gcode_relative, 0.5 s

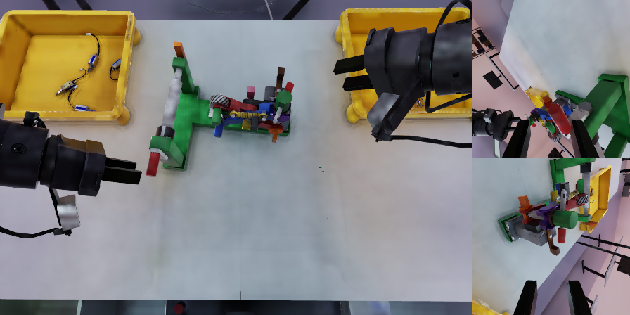R 398 -174 230, 28 69 -67, 24 62 74, 29. L 245 180 173, -1 -81 -58, 49 50 -71, 39. Camera 143 3 602, 29 0 -96, 1 -100 0

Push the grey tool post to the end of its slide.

T1 G91 G1 X0.0 Y0.0 Z0.0 A0.0 B0.0 C0.0 S29.1
T2 G91 G1 X8.6 Y8.7 Z-5.0 A-4.8 B15.5 C19.4 S39.1
